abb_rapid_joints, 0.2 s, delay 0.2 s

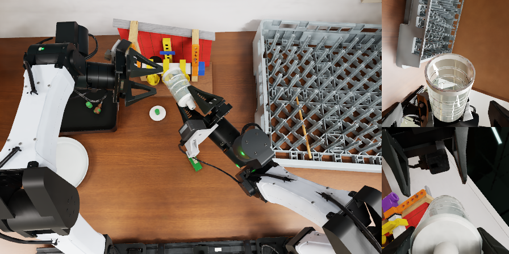R joints 36 89 33 67 -7 -55, 346 25 268, 72 67 18, 28 -51 81, 50. L joints 2 108 101 -69 70 -24, 388 99 281, 9 -94 -33, 21 -31 93, 72. Camera 70 27 792, 36 -1 -93, -4 -100 0
T_ROB_R: MoveAbsJ [35.7,89.2,33.1,66.7,-7.3,-54.6], vmax, fine, tool0;
T_ROB_R: g_MoveTo 50.1;
T_ROB_L: MoveAbsJ [1.7,108.4,100.6,-68.8,69.9,-24.2], vmax, fine, tool0;
T_ROB_L: g_MoveTo 72.3;

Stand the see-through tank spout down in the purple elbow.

T_ROB_R: MoveAbsJ [35.7,89.2,33.1,66.8,-7.2,-54.7], vmax, fine, tool0;
T_ROB_R: g_MoveTo 36.5;
T_ROB_L: MoveAbsJ [1.2,107.7,101.3,-70.0,68.9,-23.4], vmax, fine, tool0;
T_ROB_L: g_MoveTo 73.2;
